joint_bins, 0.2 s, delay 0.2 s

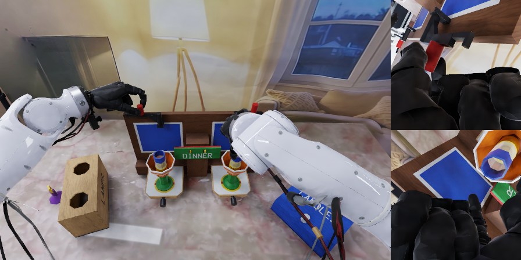R joints -37 -51 30 -112 -67 15 67, 498 -116 260, 0 0 -100, -100 4 0, 50, tips -27 -119 183, -23 -183 187, -18 -134 104, -4 -136 98, 14 -135 95. L joints 48 -46 -60 -74 5 -29 -28, 569 163 336, -24 -94 -26, 97 -25 1, 13, tips 16 141 191, 14 166 179, 1 131 108, 14 131 99, 30 132 94. Camera 84 -9 723, 71 2 -70, 3 -100 0

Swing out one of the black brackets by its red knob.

128 128 128 128 128 128 128 139 128 128 128 128 128 128 128 128 128 128 128 128 128 128 128 154 142 120 86 133 170 149 24 128 128 128 128 128 128 128 128 128 128 128 128 128 128 128
